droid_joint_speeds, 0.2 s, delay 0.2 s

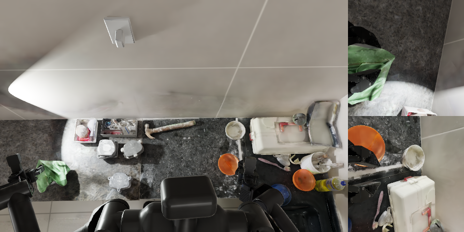R joints 51 -45 -11 -146 -64 34 -54, 277 -341 163, 61 -25 -75, -20 -97 16, 35. L joints 40 55 49 -83 46 51 -19, 246 757 146, 43 23 -87, 33 -94 -8, 48. Camera 43 25 1434, 36 1 -93, 1 -100 -1

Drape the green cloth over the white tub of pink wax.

[0.00, 0.00, 0.00, 0.00, 0.00, 0.00, 0.00, 0.65, -0.07, -0.31, 0.14, -0.52, -0.14, 0.27, 0.10, 0.32]
